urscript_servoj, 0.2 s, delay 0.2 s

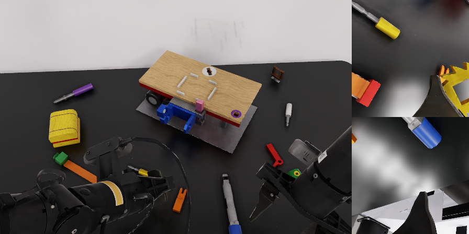R joints 23 80 -44 35 64 44, 154 -116 114, -24 45 -86, -65 -74 -20, 59. L joints -46 86 -29 -6 -6 -45, 246 65 73, 49 -47 -73, -1 -84 54, 43. Camera 14 19 567, 62 2 -78, -1 -100 -3
servoj([0.3977, 1.3937, -0.7609, 0.6115, 1.1213, 0.7648]) # right
rq_move(103) # right
servoj([-0.7992, 1.5070, -0.5014, -0.0962, -0.0968, -0.7846]) # left
rq_move(146) # left

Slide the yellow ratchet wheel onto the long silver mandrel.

servoj([0.3330, 1.5314, -0.7665, 0.8749, 1.1033, 0.8175]) # right
rq_move(100) # right
servoj([-0.9755, 1.5716, -0.4432, -0.1943, -0.3594, -1.0294]) # left
rq_move(255) # left
